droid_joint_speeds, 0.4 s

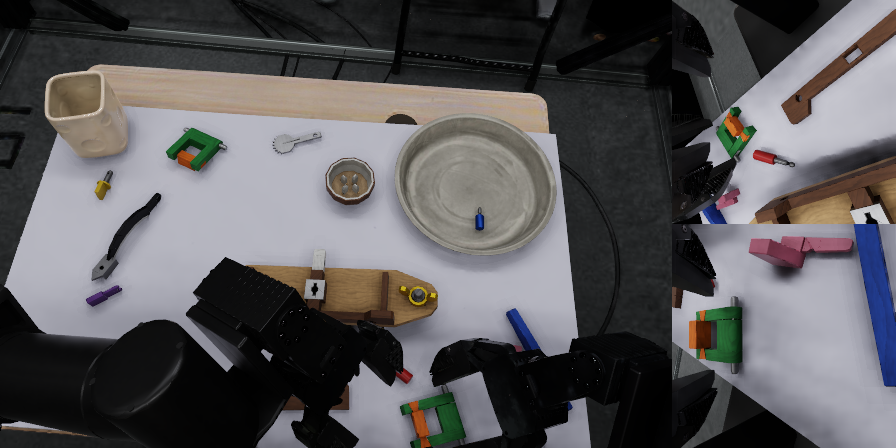R joints -70 -73 95 -145 156 -40 -43, 222 -109 47, -14 46 -88, -95 -31 -1, 72. L joints -46 38 -66 -149 167 -68 83, 215 -15 125, -22 -45 -86, 87 -49 3, 66. Camera 155 21 759, 41 3 -91, 7 -100 0

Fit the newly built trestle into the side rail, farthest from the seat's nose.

[0.04, 0.07, 0.04, 0.04, 0.02, -0.01, 0.07, 0.13, 0.00, 0.00, 0.00, 0.00, 0.00, 0.00, 0.00, 0.19]
